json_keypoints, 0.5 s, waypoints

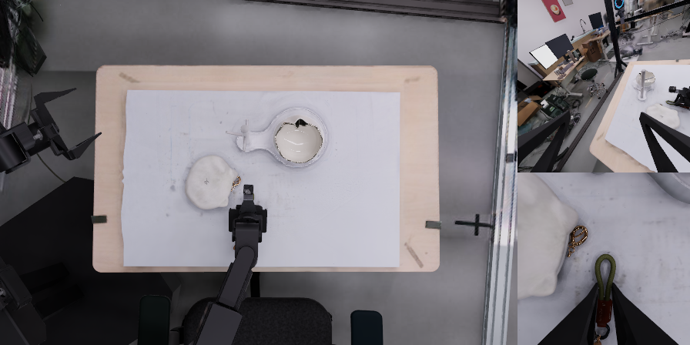R 590 -147 12, 22 30 -93, 81 -59 0, 19. L 429 212 417, 94 -2 -34, -13 -94 -31, 99. Camera 623 -142 1515, 3 4 -100, 82 -57 0
{"right": {"points": [564.1, -183.1, 123.2, 574.4, -135.0, 12.0, 606.3, -158.3, 11.9]}, "left": {"points": [316.0, 214.4, 458.0, 421.1, 155.6, 399.1, 436.8, 268.1, 435.5]}}

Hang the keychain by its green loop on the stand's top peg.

{"right": {"points": [535.5, -211.5, 227.6, 577.2, -128.3, 150.1, 604.0, -148.4, 150.1]}, "left": {"points": [316.0, 214.4, 458.0, 421.1, 155.7, 399.1, 436.8, 268.0, 435.6]}}
